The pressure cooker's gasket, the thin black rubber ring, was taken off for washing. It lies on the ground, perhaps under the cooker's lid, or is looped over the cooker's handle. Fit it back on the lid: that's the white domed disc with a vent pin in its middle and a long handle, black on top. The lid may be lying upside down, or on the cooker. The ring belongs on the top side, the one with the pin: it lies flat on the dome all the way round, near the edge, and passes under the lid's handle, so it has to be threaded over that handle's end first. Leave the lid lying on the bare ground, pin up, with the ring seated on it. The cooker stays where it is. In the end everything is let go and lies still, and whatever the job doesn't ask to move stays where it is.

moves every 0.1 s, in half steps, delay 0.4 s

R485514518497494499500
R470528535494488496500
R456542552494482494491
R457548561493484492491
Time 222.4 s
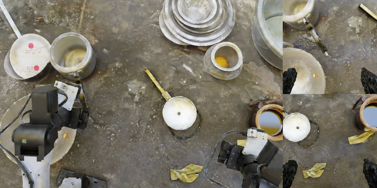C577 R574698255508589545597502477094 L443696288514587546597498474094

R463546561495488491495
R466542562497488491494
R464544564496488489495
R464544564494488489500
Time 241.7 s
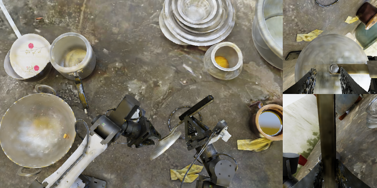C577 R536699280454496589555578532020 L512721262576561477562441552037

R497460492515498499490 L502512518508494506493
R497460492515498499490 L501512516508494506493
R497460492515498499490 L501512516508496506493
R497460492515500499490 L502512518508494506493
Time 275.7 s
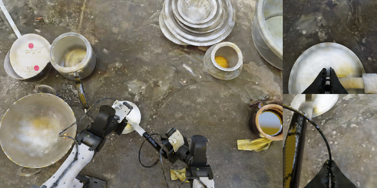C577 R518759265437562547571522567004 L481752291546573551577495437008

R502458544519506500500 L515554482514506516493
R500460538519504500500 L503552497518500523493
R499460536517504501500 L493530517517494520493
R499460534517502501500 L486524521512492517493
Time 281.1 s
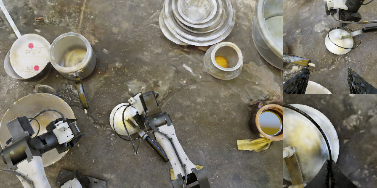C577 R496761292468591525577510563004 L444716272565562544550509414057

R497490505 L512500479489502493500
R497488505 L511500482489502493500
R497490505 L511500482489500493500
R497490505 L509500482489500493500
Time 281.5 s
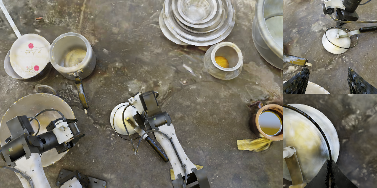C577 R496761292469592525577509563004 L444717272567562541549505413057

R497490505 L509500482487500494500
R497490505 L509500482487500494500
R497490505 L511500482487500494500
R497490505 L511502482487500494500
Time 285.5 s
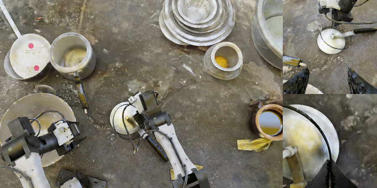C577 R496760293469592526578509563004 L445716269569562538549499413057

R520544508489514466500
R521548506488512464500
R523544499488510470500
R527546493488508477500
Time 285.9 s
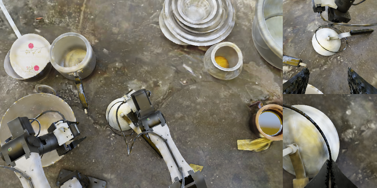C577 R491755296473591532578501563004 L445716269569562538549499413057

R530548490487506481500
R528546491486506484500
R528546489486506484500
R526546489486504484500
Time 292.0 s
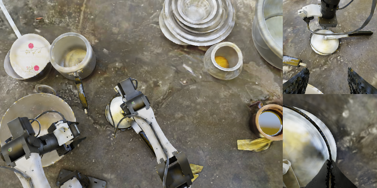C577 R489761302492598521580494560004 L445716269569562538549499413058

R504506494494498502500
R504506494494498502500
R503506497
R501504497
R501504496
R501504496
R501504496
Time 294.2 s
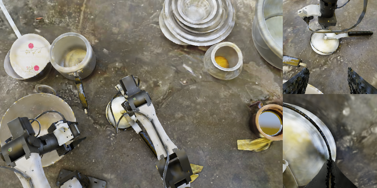C577 R490762302491598515579498561004 L445716269569562538549499413058

R494500500493498504500
R493500498495498504500
R494500496
R494500494
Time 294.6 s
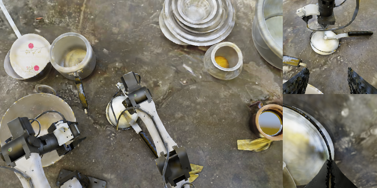C577 R490762303490599511579501561004 L445716269569562538549499413058

R494498496
R493498498
R493498498
R493500498
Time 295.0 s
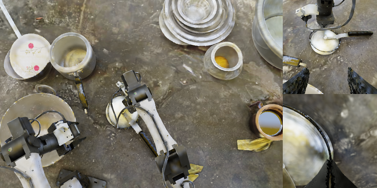C577 R490763304490599510579502562004 L445716269569562538549499413058

R492500496
R493500498
R492500496
R492500496
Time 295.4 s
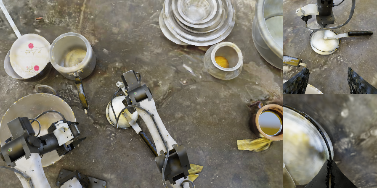C577 R490762304490599510579502562004 L445716269569562538549499413058

R492500496
R492500496
R493500498
R495500497
R495500497
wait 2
R497500499498500501514
R497500499498500501508
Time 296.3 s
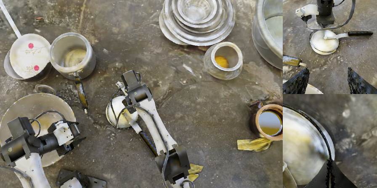C577 R490762304489599509579503562004 L445716269569562538549499413058

hold
hold
hold
hold
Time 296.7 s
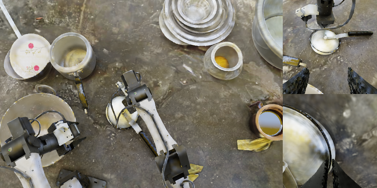C577 R490762303489599509578503562012 L445716269569562538549499413058

hold
hold
hold
R502472499
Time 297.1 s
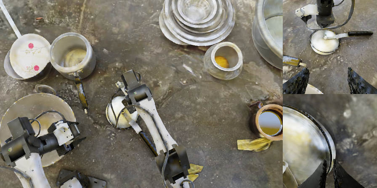C577 R490762303489599508578503562012 L445716269569562538549499413058

R503444497
R519412481503500501513
R537398460500500500513
R556396439497500499521
R563378435502500499514
R553388445504498501514
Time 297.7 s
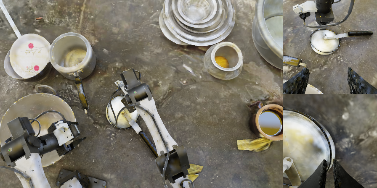C577 R489758304488599509578503562015 L445716269569562538549499413058

R541410453505498503507
R525448467
R516472472
R509478482
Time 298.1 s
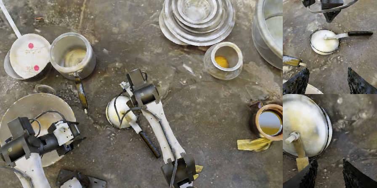C577 R496746298489599507579504561039 L445716269569562538549499413058

R506476485
R504472488
R504470488
R506472487
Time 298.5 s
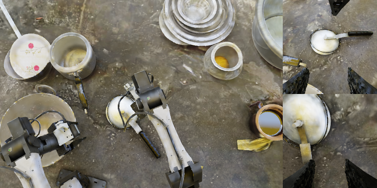C577 R500741295489599507579504561044 L445716269569562538549499413058

R504470488
R505472490
R505470490
R505472490
R505470490
R505470490
R505470490
R505470490
R505470490
R505472490
R505474490
R505476490
R504478492
R504478492
R504478492
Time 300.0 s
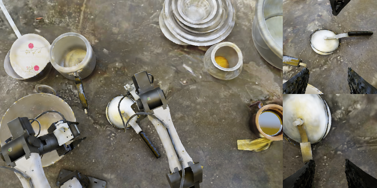C577 R500740294489599507579504562044 L445716269569562538549499413058

R504478492
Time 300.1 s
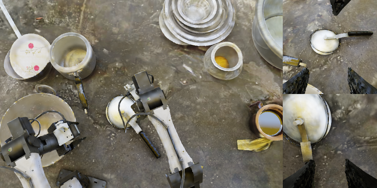C577 R500740294489599507579504562044 L445716269569562538549499413058

done
